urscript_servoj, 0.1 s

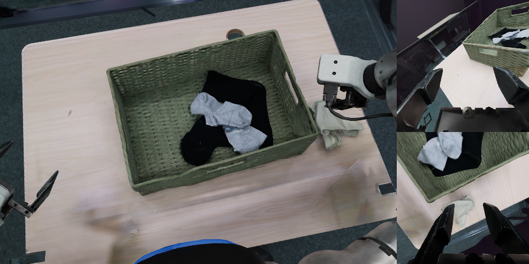R joints -46 -76 28 24 12 14 78, 315 -307 157, 28 26 -92, 91 -39 17, 44. L joints -2 40 40 -13 -12 14 -74, 282 247 187, 76 -59 -28, -65 -67 -36, 82. Camera 83 -2 734, 33 -7 -94, -20 -98 0
servoj([-0.7963, -1.3262, 0.4907, 0.4252, 0.2037, 0.2507, 1.3673]) # right
rq_move(118) # right
servoj([-0.0357, 0.7018, 0.6985, -0.2322, -0.2149, 0.2432, -1.2843]) # left
rq_move(0) # left

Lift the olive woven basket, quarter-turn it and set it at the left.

servoj([-0.9322, -1.2805, 0.6222, 0.3702, 0.2036, 0.3524, 1.3519]) # right
rq_move(117) # right
servoj([-0.2092, 0.7807, 0.5288, -0.0732, -0.1156, 0.0693, -1.2942]) # left
